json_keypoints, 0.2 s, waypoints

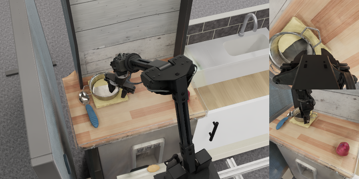R 333 86 31, 10 8 -99, -68 -73 -13, 29. Camera -283 225 897, 56 -18 -81, -30 -96 0
{"arm": {"points": [321.8, 76.4, 149.9, 349.7, 104.2, 34.0, 316.7, 68.7, 27.8]}}

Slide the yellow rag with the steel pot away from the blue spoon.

{"arm": {"points": [321.6, 76.3, 149.7, 350.0, 104.7, 33.8, 316.0, 68.2, 27.5]}}
